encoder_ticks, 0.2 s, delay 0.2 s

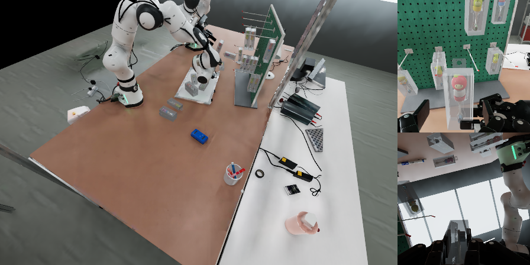R joints 25 30 10 -118 110 106 41, 420 27 252, -16 99 1, -96 -16 21, 26. L joints -9 24 -71 -118 88 93 -124, 385 35 337, 89 15 -44, 16 -99 -1, 77. Camera 851 -1152 876, -24 55 -80, 88 47 6
2329,2384,2157,709,3294,3253,2517,26,1942,2317,1236,707,3051,3101,636,77

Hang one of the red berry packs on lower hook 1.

2329,2384,2157,709,3294,3253,2517,0,1944,2337,1269,710,3084,3126,633,78
